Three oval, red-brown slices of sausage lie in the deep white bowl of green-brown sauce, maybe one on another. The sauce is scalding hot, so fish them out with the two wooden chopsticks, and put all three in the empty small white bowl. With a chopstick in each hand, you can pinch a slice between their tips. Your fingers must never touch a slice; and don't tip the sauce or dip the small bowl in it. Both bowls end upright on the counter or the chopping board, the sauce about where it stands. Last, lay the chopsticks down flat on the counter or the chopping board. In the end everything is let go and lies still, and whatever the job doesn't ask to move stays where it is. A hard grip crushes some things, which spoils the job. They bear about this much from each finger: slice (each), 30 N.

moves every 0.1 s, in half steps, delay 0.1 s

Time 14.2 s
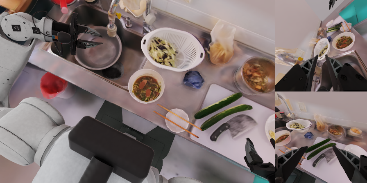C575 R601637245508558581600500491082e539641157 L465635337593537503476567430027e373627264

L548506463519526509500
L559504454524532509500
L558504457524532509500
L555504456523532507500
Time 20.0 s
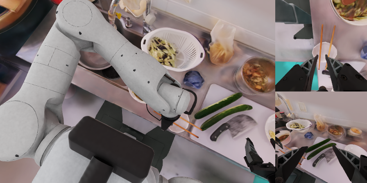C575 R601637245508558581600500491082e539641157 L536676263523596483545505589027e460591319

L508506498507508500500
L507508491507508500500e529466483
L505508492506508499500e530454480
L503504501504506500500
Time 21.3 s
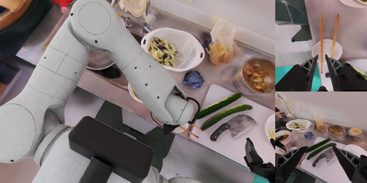C575 R601637245508558581600500491082e539641157 L540684259523596486551500586027e472583313

L503520501
L501522497
L501518497e516492488
L501512497e515486486
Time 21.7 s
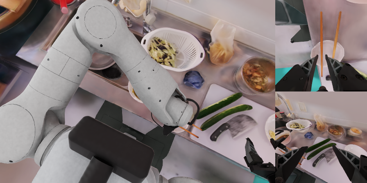C575 R601637245508558581600500491082e539641157 L540687259523596486552500586027e474582311

L501510502
L500512500
L499514498
L501514497
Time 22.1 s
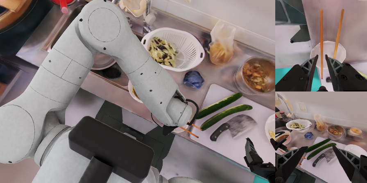C575 R601637245508558581600500491082e539641157 L540690259523597487552499586027e476581310

L501508497
Le506494494
Le504494495
hold
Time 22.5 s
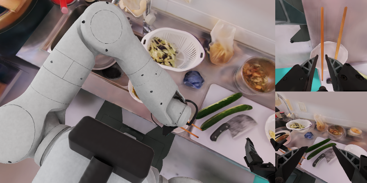C575 R601637245508558581600500491082e539641157 L540691259523596487552500586027e477581309

hold
hold
L499500498500498500472
L500500500500498500472
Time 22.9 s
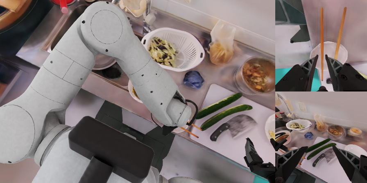C575 R601637245508558581600500491082e539641157 L540691259523597487551499586014e477581309

L499500498500500500486
L501500497500500500494
L501500497500500500494
L499500498500500500494
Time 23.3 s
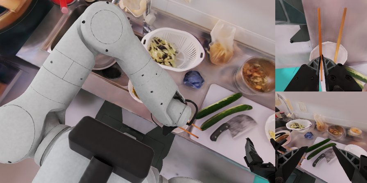C575 R601637245508558581600500491082e539641157 L540691258523597487551499586006e477581309

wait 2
L500490500
L500480500
L502466503
L503456505
L502438503
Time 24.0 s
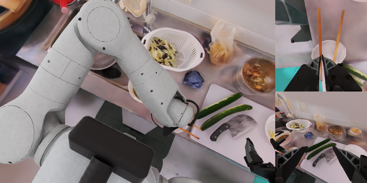C575 R601637245508558581600500491082e539641157 L540685258522597487551500586006e476577309

L502422503
L505448504e487454494
L506480506e498474492
L499500505
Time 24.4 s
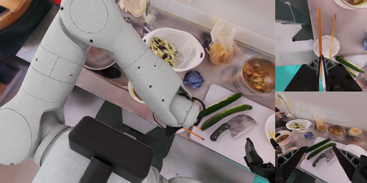C575 R601637245508558581600500491082e539641157 L541676258523596487551500586006e473571309

hold
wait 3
L503496498496486505494
L504492495492470510494
L511488496492464510494
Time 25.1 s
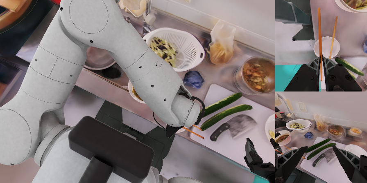C575 R601637245508558581600500491082e539641157 L540675258521597486544503590006e474570308

L510486494491464508494
L513486495492464507494
L511486496493464509494
L510486494492466510494
